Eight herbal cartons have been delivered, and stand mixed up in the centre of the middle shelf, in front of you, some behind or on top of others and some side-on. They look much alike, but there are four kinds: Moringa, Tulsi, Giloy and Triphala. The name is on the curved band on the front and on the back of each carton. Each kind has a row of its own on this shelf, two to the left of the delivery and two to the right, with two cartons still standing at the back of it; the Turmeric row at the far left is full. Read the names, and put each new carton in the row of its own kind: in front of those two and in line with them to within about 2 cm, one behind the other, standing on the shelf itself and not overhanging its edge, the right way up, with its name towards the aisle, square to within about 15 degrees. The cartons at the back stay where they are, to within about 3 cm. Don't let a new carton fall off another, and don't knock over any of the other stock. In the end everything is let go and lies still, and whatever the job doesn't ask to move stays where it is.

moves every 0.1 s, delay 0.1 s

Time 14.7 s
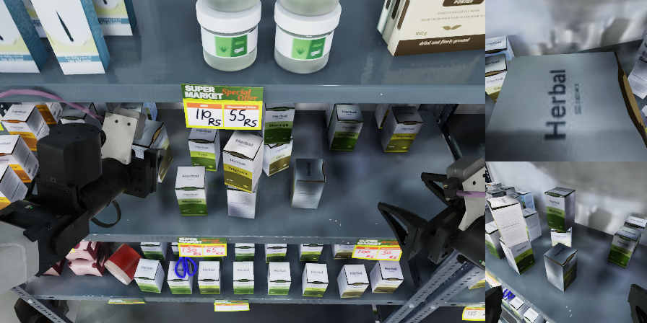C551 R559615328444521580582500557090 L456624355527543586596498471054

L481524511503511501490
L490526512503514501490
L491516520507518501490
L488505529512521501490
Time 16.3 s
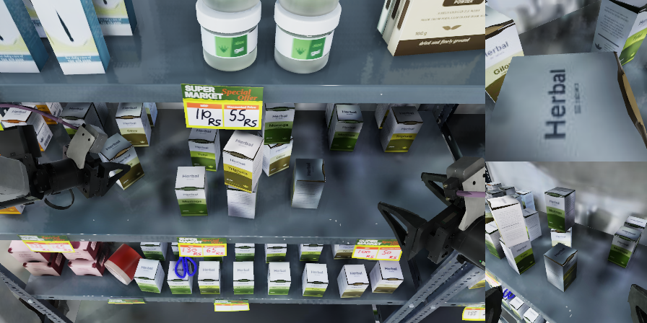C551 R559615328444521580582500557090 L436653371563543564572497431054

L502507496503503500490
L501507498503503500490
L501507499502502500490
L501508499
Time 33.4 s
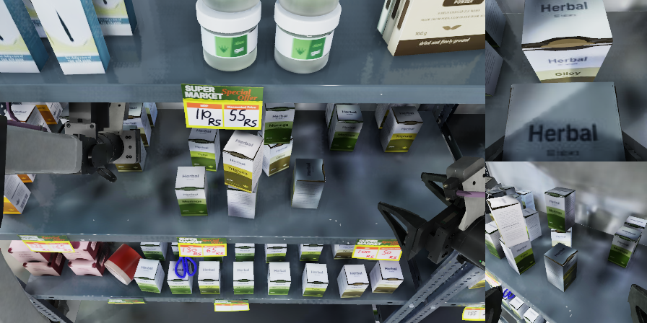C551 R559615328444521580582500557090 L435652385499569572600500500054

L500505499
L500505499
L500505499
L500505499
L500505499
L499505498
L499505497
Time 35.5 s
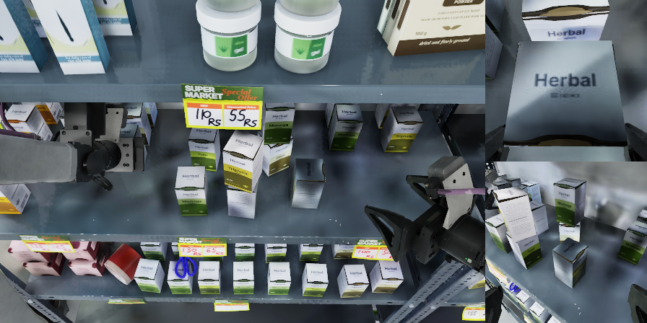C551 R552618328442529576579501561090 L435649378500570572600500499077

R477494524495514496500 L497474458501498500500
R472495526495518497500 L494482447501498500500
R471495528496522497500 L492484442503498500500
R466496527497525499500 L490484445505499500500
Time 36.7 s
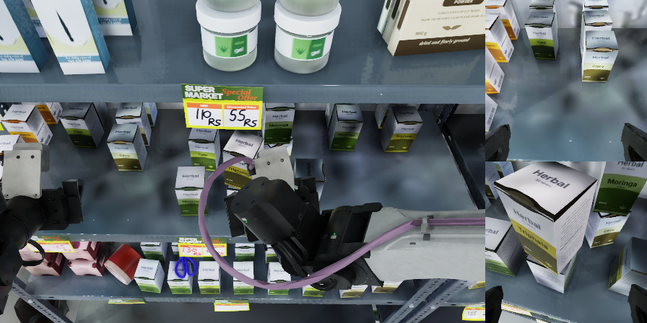C551 R502631340485548586598497519090 L419627337495547588600502505077

R482503512507520501500 L502496480500505498500
R489502509507517500500 L506501487498505498500
R494502508506514499500 L506500491499504498500
R501502505504510498500 L508499495499504499500
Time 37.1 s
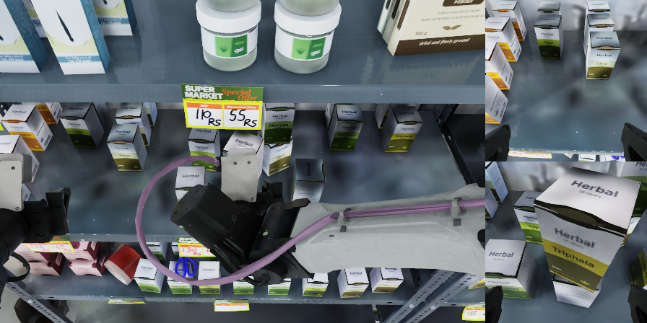C551 R495632343494544590600500506090 L419627334497548588600500503077

R505501503503507497500 L507498496500503499500
R508500502503505497500 L506498497
R506500502503504496500 L505497497
R506500502502504496500 L505498497
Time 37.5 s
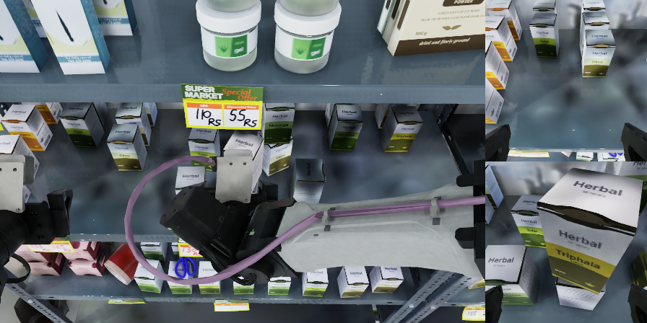C551 R495632343496543590600500504090 L419627334498548588600500502077

R505500502502504497500 L505498497
R505500501502504497500 L505498497
R505500502502503497500 L504498497
R505500502502503496500 L504498497
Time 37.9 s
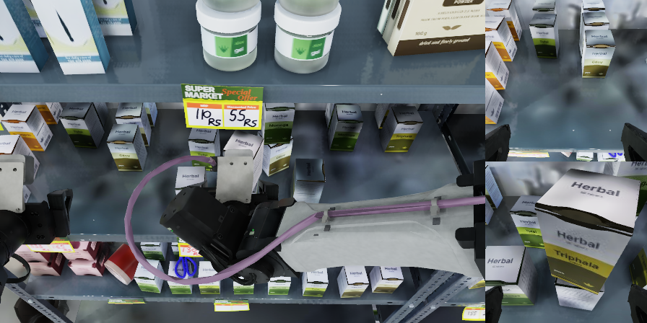C551 R495632343496543590600501504090 L419627334498547588600500502077

R504501502502503496500 L504498497
R504501501502503496500 L504498497
R505500502502503496500 L504498497
R505500502502503496500 L504498497
R504501502502503496500 L505498497
R504501502502503496500 L504498497
R504501502502503496500 L505498497
R504500502502503496500 L504498497
R504501502502503496500 L504498497
R504501501502503497500 L504498497
R504501501501502497500 L504498497
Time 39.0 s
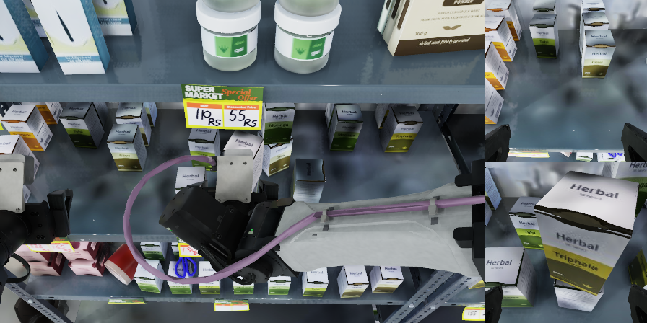C551 R495632343498542591600500503090 L419627334498547588600500502077

R504501501501502497500 L504498497
R503502500501502497500 L504498497
R503502500501502497500 L505498497
R503502500501502497500 L505498497
R503501501501502497500 L504498497
R506502506501506497500 L503498497
R507503510501511496500 L503498497
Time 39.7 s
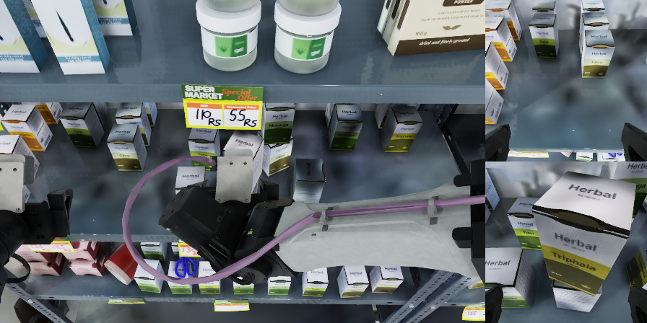C551 R495632344500542591600499501090 L419627334498547588600500502077

R509503515502515497500 L504498497
R513504517501518497500 L505498497
R518505517501519496500 L504498497
R521504519501521496500 L504498497
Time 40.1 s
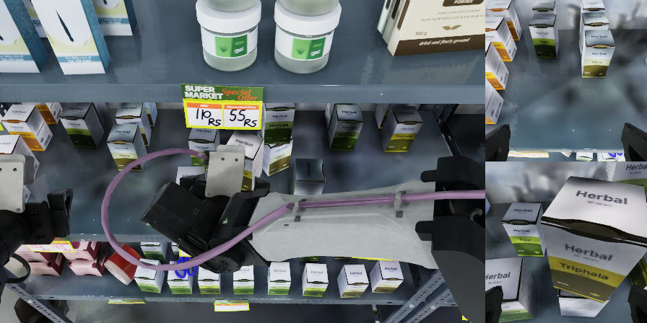C551 R494632347510541591599500489090 L419627334498547588600500502077

R523504518501520496500 L504498497
R523504516500518495500 L504498497
R524504514500515494500 L504498497
R523503513500513494500 L504498497
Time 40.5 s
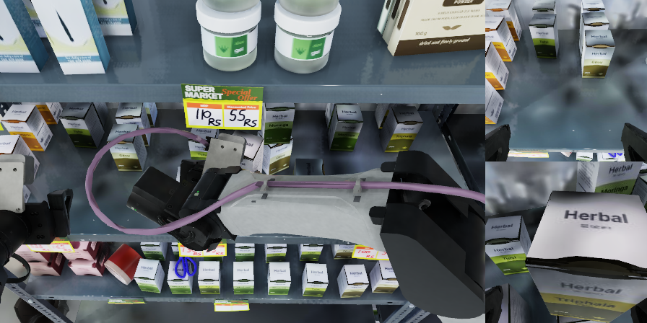C551 R495633353524541588596501473090 L419627334498547588600500502077

R521503511500511494500 L504498497
R519502511500509494500 L504498497
R515502506499506495460 L504498497
R511501501499503496460 L504498497
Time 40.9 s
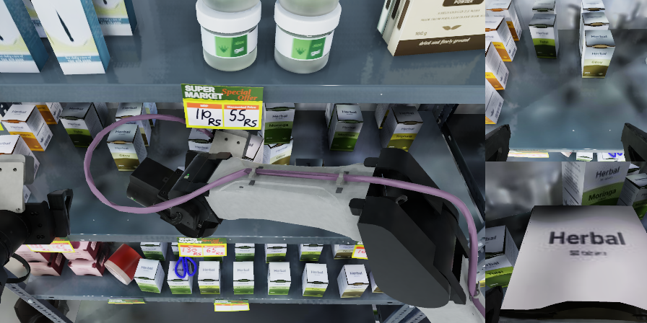C551 R498633357532541585594501465071 L419627334498547588600500502077

R509500499499502497475 L504498497
R507501500499501497492 L504498497
R508501501499501497492 L504498497
R508501501499501497493 L504498497
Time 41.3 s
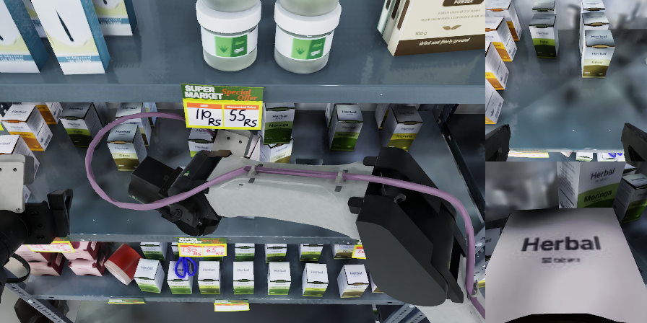C551 R498633356532541585593500464054 L419627334498547588600500502077

R508501501499501497490 L504498497
R507491499500501498490 L504498497
R507481498 L504498497
R506475494501501499490 L505498497
R505471490 L504498497
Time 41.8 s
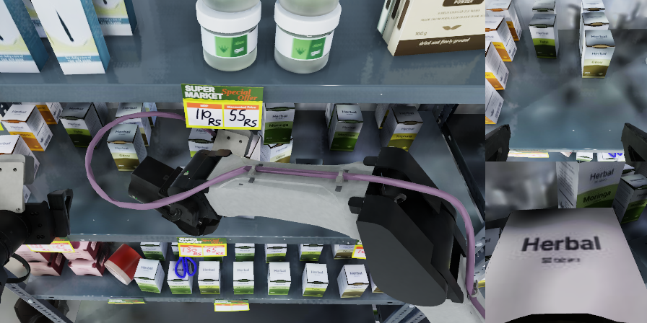C551 R498631356533542585593500464054 L419627334498547588600500502077

R505474488 L504498497
R506477488 L504498497
R507483492 L504498497
R509487497 L504498497
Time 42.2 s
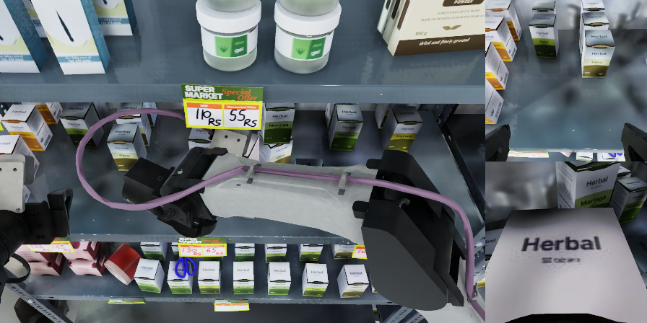C551 R498630353533542585593499464054 L419627334498547588600500502077

R509490500501501499490 L504498497
R509492500501501498490 L504498497
R510495500 L504498497
R510494500 L504498497
R509494500 L504498497
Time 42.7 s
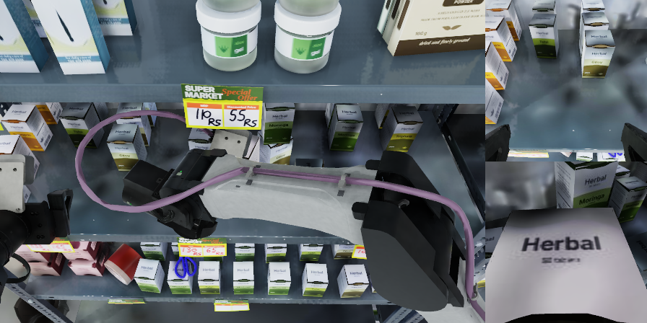C551 R498630353533542585593498464054 L419627334498547588600500502077

R508491501 L503498497
R508490501 L504498497
R508490501 L504498497
R508490501 L504498497
R508490501 L504498497
R508491501 L504498497
R506491500 L504498497
R505492500 L503498497
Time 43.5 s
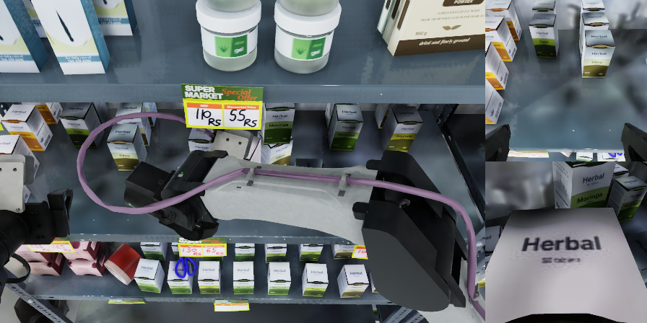C551 R499630353533542585593499464054 L419627334498547588600500502077

R504494500 L504498497
R504495500 L504498497
R504495500 L504498497
R504495501 L504498497
R503495501 L504498497
R503494501 L504498497
R503494501 L504498497
R503494501 L505498497
R503494501 L504498497
R503494501 L504498497
R503494501 L504498497
R503495500 L504498497
R502496501 L504498497
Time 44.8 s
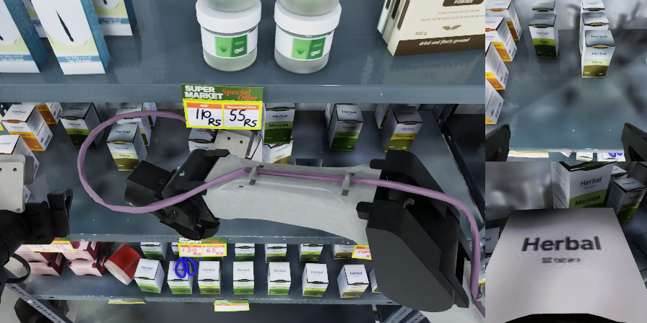C551 R499629353533541585593499464054 L419627334498547588600500502077

R502498501 L504498497
L504498497
L503498497
L504498497
R509495504499500500490 L505498497
R517490507499500502490 L504498497
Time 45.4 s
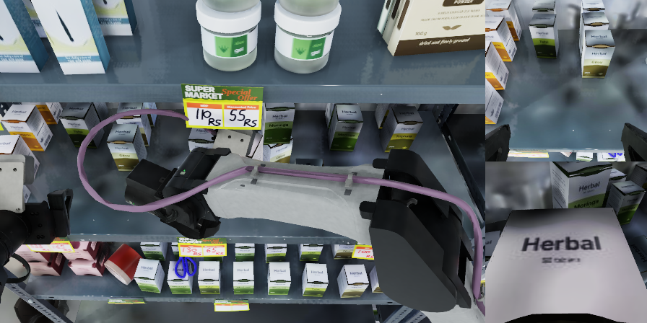C551 R501628353534541585593498464054 L419627334498547588600500502077

R524488508 L504498497
R525488508499498503490 L504498497
R523494505499497503490 L504498497
R520499502499495502490 L503498497
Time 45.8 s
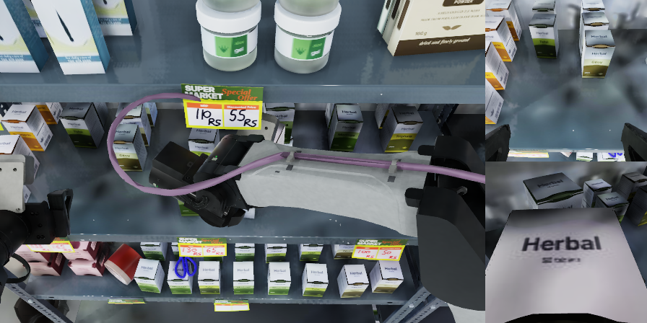C551 R513622355535540585593498463054 L419627334498547588600500502077

R520501498499494502490 L504498497
R521500495500494503490 L504498497
R524498493500493504490 L504498497
R526497492500492505490 L504498497
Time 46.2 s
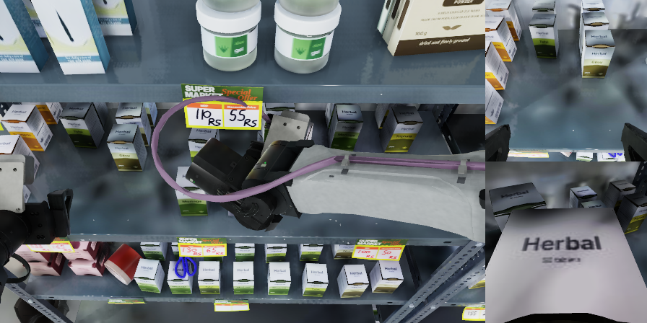C551 R524621353533539586594496466054 L419627334498547588600500502077

R520498495499492505490 L504498497
R520501500499491505490 L504498497
R520504505499491505490 L504498497
R523507506498490504490 L504498497
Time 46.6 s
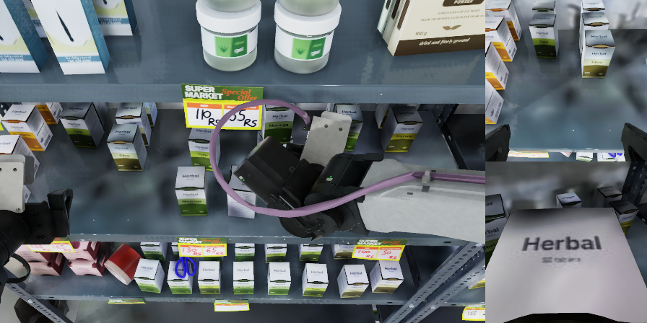C551 R537619350530539587595497469054 L419627334498547588600500502077

R523507512499490504490 L504498497
R520507516500489505490 L504498497
R519509520500489504490 L504498497
R504506517500489505490 L504498497
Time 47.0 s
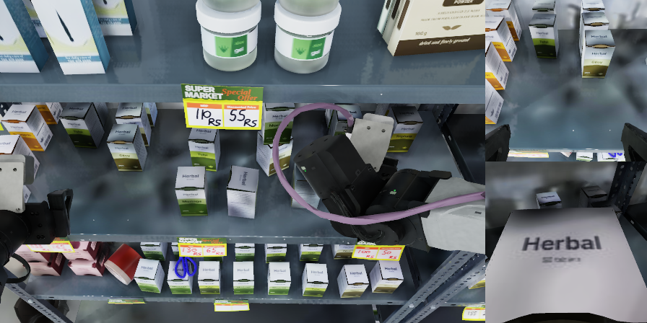C551 R554622353529540587595495470054 L419627334498547588600500502077

R501507520501488505490 L504498497
R503510523502487506490 L504498497
R511515526502487505490 L503498497
R514517529502487505490 L504498497
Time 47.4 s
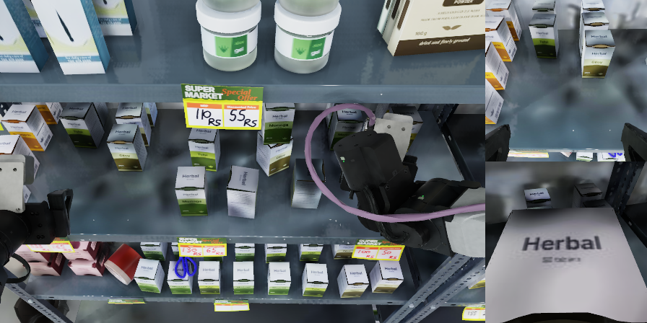C551 R564628357528543586596493472054 L419627334498547588600500502077

R508515532503486505490 L504498497
R504514534504484505490 L504498497
R496511530504485505490 L504498497
R498513529504484505490 L505498497
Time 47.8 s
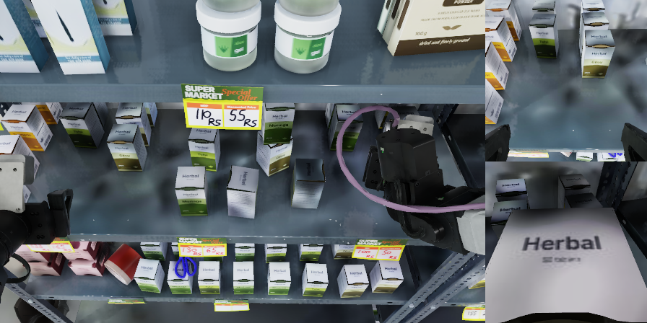C551 R573634363526545586596493475054 L419627334498547588600500502077

R501512530505484505490 L504498497
R507514533505483505490 L504498497
R501509527505485504490 L504498497
R499506529507483505490 L504498497
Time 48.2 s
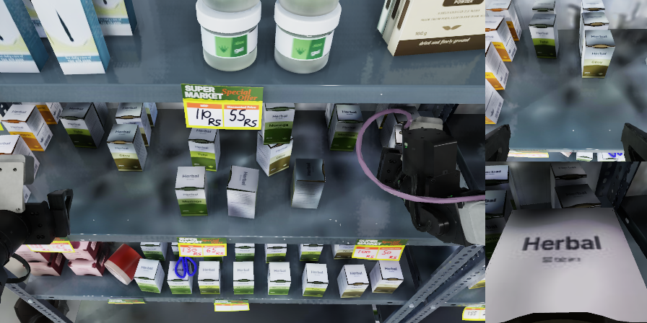C551 R582641368522548585597493478054 L419627334498547588600500502077

R501504531508482505490 L504498497
R506507533508482505490 L504498497
R511506535509483503490 L504498497
R507501540512481503490 L503498497
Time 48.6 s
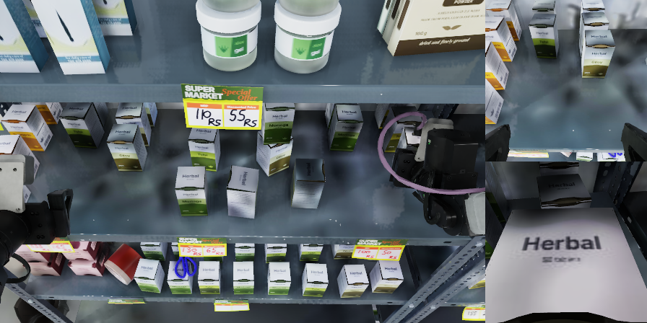C551 R590648373517550585598495483054 L419627334498547588600500502077

R498492537514482503490 L504498497
R495491535514482503490 L504498497
R492494530514483502490 L504498497
R489494526513485502490 L504498497
